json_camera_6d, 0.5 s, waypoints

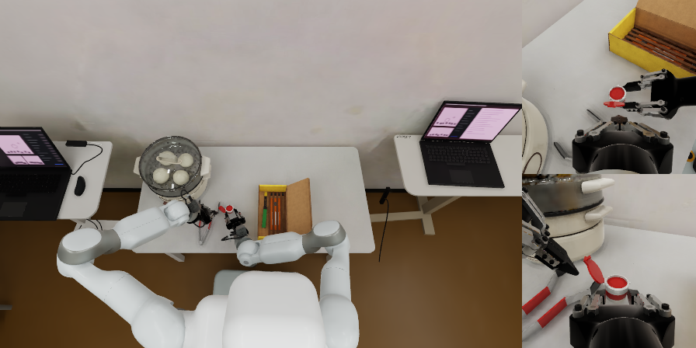R -155 182 1417, -36 -47 81, 91 -37 19, 38. L -206 187 1354, 44 9 89, 56 75 -35, 0. Camera 1413, 0 -43 -90
{"right": {"position": [-0.155, 0.182, 1.417], "rotation": [-0.212, -0.804, -0.555, 0.910, -0.370, 0.188], "gripper": 0.038}, "left": {"position": [-0.206, 0.187, 1.354], "rotation": [0.703, -0.654, -0.280, 0.559, 0.751, -0.350], "gripper": 0.000}}

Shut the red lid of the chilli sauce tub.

{"right": {"position": [-0.154, 0.194, 1.440], "rotation": [-0.212, -0.805, -0.554, 0.910, -0.369, 0.187], "gripper": 0.027}, "left": {"position": [-0.206, 0.187, 1.354], "rotation": [0.703, -0.654, -0.281, 0.559, 0.751, -0.350], "gripper": 0.000}}
